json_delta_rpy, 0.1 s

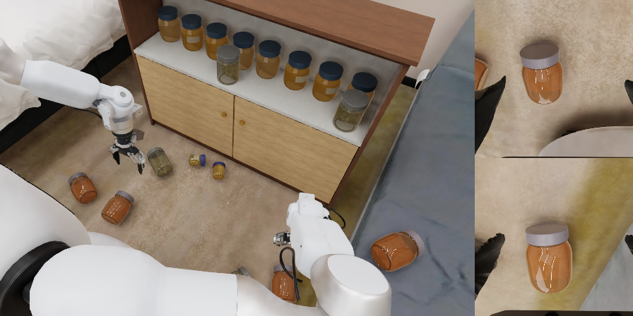R 456 -403 174, 14 -2 -99, 36 -93 7, 101. L 399 246 199, -20 -5 -98, 9 -100 3, 100. Camera 6 -415 1171, 53 29 -80, 51 -86 3

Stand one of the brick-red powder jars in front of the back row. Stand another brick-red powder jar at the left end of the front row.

{"right": {"position": {"x": -10.7, "y": -0.3, "z": -8.4}, "rotation": {"roll": 0.4, "pitch": 1.9, "yaw": 1.1}}, "left": {"position": {"x": -11.0, "y": 4.5, "z": -8.0}, "rotation": {"roll": 0.3, "pitch": 1.1, "yaw": 0.5}, "grip": 1.00}}
